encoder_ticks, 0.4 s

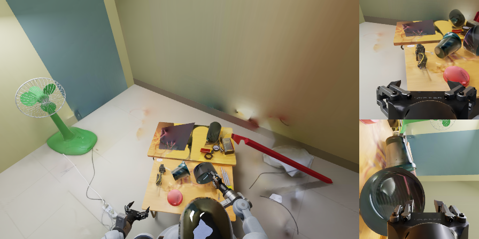R joints -78 61 18 108 -64 15 -4, 510 -103 157, 83 54 -14, 13 4 99, 46. L joints 115 -82 -73 -137 -13 34 46, 300 313 161, 79 -24 -57, -28 -96 2, 102. Camera -128 44 1321, 70 3 -72, 2 -100 -3
1157,2737,2249,3272,1319,2214,2000,46,3354,1118,1222,488,1898,2435,2568,102

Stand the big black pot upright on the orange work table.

1226,2771,2214,3224,1305,2208,1982,45,3354,1118,1222,488,1898,2435,2568,102
